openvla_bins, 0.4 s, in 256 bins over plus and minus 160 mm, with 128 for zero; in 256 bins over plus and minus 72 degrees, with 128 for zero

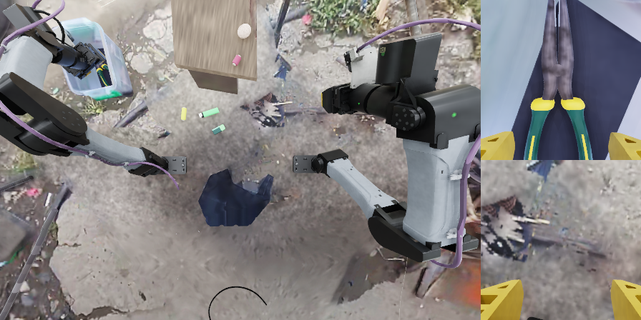R 256 -175 473, -10 -44 89, 97 -25 -2, 52. L -525 -342 650, -16 -31 94, 79 -61 -7, 53. Camera 725, 0 4 -100

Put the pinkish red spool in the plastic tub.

128 128 128 128 128 128 145 147 133 70 128 129 142 146
